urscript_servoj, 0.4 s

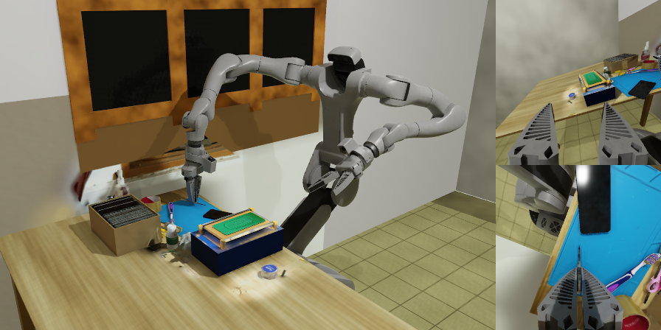R joints 21 -41 -134 -87 21 -17 58, 299 -276 30, 3 -7 -100, 94 34 1, 7. L joints 160 22 -14 -168 -7 27 10, 110 247 189, 93 -3 -37, -14 -95 -28, 119. Base. Camera 1237 1177 808, -61 -72 -34, -76 65 0
servoj([0.3664, -0.7176, -2.3318, -1.5165, 0.3626, -0.2927, 1.0066]) # right
rq_move(239) # right
servoj([2.7929, 0.3839, -0.2438, -2.9389, -0.1242, 0.4733, 0.1823]) # left
rq_move(2) # left
set_base([0.000, 0.000, 0.0000])

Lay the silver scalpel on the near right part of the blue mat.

servoj([0.3693, -0.6966, -2.3644, -1.4945, 0.3860, -0.2807, 0.9911]) # right
rq_move(203) # right
set_base([0.000, 0.000, -0.0004])
